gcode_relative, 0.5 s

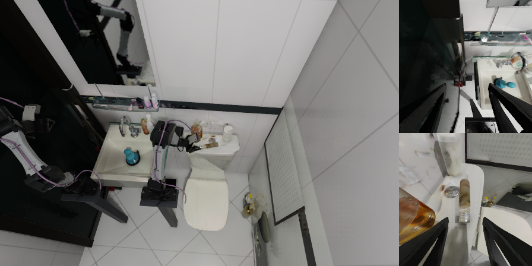R 370 -425 91, 22 -81 -55, -96 -27 1, 57. L 217 324 494, 74 0 -67, 0 -100 0, 72. Camera -338 -482 1302, 56 4 -83, 7 -100 0

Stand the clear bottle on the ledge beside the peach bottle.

T1 G91 G1 X10.2 Y-28.4 Z-20.3 A-0.2 B0.2 C0.2 S57.8
T2 G91 G1 X0.0 Y0.0 Z0.0 A0.0 B0.0 C0.0 S71.2
